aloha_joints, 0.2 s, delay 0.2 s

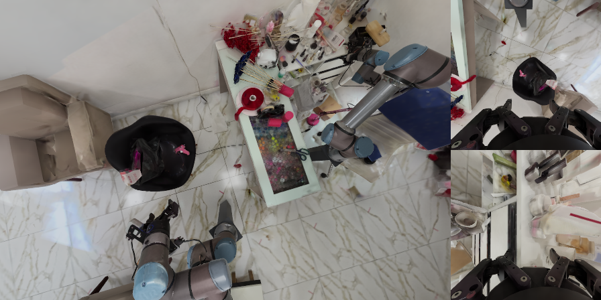R joints 26 -45 106 -188 -58 55, 553 -987 8, 69 -23 -68, 65 -21 73, 87. L joints 72 -126 112 -103 -81 -16, 378 534 428, 48 0 -88, -1 100 0, 88. Camera 361 221 1114, 8 -6 -99, -58 -81 0
[1.260, -2.197, 1.950, -1.796, -1.421, -0.274, 1.00, 0.456, -0.784, 1.858, -3.282, -1.009, 0.968, 1.00]

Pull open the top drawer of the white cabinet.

[1.260, -2.197, 1.950, -1.796, -1.421, -0.274, 1.00, 0.462, -0.772, 1.848, -3.286, -1.013, 0.972, 1.00]
